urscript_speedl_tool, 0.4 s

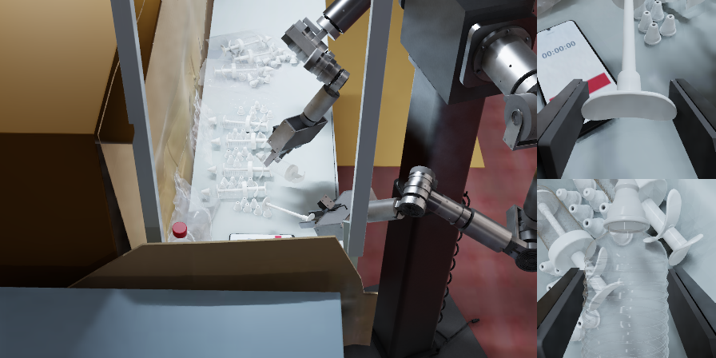R 13 1460 1590, -53 85 -1, 59 37 72, 38. L 99 1463 1381, -72 56 41, 53 6 85, 39. Camera 1548, 0 69 72, 100 0 0

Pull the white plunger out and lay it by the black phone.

speedl(in_tool([-0.052, 0.017, -0.011, -0.08, -0.01, -0.06]), a=5) # right
rq_move(255) # right
speedl(in_tool([0.008, -0.018, 0.046, 0.05, -0.06, -0.11]), a=5) # left
rq_move(255) # left
